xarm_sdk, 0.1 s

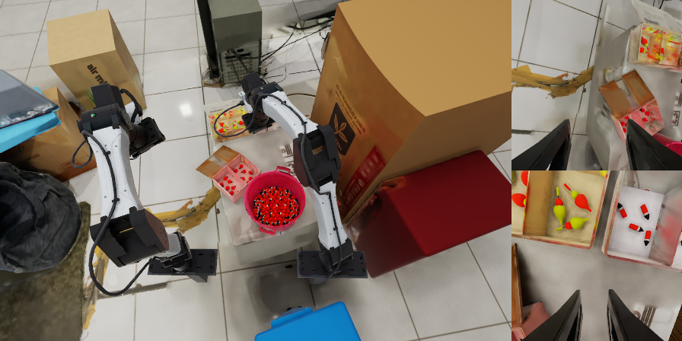R 448 7 92, 26 13 -96, 48 -88 1, 26. L 286 295 243, 44 -10 -89, 39 -87 29, 51. Camera -165 -15 914, 47 2 -88, 2 -100 -2
right.set_servo_cartesian([447.9, 7.2, 92.4, 179.3, -17.0, 28.8])
right.set_gripper_position(221)
left.set_servo_cartesian([286.5, 294.8, 242.8, 162.0, -20.0, 30.3])
left.set_gripper_position(440)

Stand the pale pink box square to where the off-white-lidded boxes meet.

right.set_servo_cartesian([404.7, 15.4, 107.6, 177.9, -14.2, 33.0])
right.set_gripper_position(226)
left.set_servo_cartesian([286.4, 294.8, 243.0, 162.0, -20.0, 30.4])
left.set_gripper_position(431)
